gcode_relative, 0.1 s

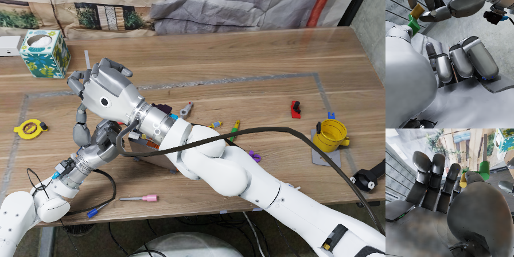R 496 175 363, 61 60 -52, 4 63 78, 12, tips -75 152 231, -75 175 228, -92 134 186, -105 129 162, -107 127 139. L 488 181 291, 14 -10 98, 25 -96 -14, 30, tips -72 141 219, -70 182 219, -36 153 135, -15 154 131, 1 157 123. Camera 23 -17 876, 55 -3 -84, -5 -100 0

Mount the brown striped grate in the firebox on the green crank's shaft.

T1 G91 G1 X-2.4 Y-0.6 Z1.1 A0.0 B0.0 C0.0 S0.0
T2 G91 G1 X0.0 Y0.0 Z0.0 A0.0 B0.0 C0.0 S32.3
